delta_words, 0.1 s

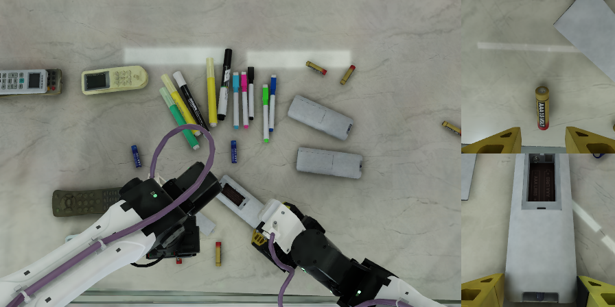R 57 832 35, -58 67 47, 63 1 77, 44. L -109 803 -3, 1 98 -20, 100 0 7, 27. Camera 847, -1 98 20, 100 1 0

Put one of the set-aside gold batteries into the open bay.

R right 0 tipaway 0 close 10 L right 3 down 18 away 2 ccw 2 close 1
